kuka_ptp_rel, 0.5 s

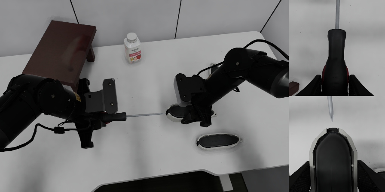R joints 19 95 -66 26 60 -79, 285 -112 161, 1 41 -91, 100 -5 -2, 50. L joints -30 84 -64 -10 55 66, 277 116 192, 21 -31 -93, -98 -3 -21, 32. Camera 29 29 693, 52 -6 -86, -11 -99 0

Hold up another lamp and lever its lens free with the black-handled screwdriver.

R: PTP_REL {A1 1.49, A2 -0.08, A3 0.07, A4 -0.33, A5 0.00, A6 -0.01}
R: GRIP(35.4)
L: PTP_REL {A1 -0.92, A2 0.27, A3 -0.32, A4 -0.10, A5 0.25, A6 0.01}
L: GRIP(18.0)
